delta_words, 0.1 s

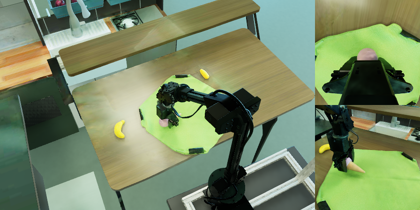R 32 804 520, 0 100 1, -62 -1 79, 39. Camera 840, 0 81 58, 100 0 0

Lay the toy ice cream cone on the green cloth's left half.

R down 8 cw 1 close 19
